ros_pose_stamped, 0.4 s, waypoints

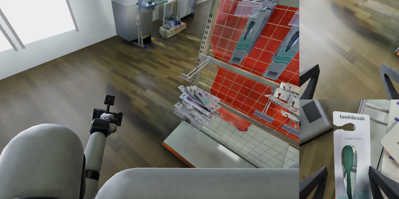R 317 -595 823, 17 43 -88, 90 -44 -4, 58. L 538 271 693, 74 11 -66, -3 -98 -21, 89. Base. Camera 62 60 1305, 69 0 -72, 1 -100 0
right_pose: {position: {x: 0.3165, y: -0.5954, z: 0.8227}, orientation: {x: -0.826, y: -0.510, z: -0.193, w: 0.143}}
right_gripper: {position: 0.0582}
left_pose: {position: {x: 0.5379, y: 0.2710, z: 0.6928}, orientation: {x: -0.909, y: 0.057, z: -0.404, w: 0.088}}
left_gripper: {position: 0.0893}
base: {forward: 0.0000, left: 0.0000, turn_left: 0.000}

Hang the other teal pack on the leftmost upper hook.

right_pose: {position: {x: 0.3193, y: -0.5961, z: 0.8154}, orientation: {x: -0.822, y: -0.514, z: -0.204, w: 0.136}}
right_gripper: {position: 0.0579}
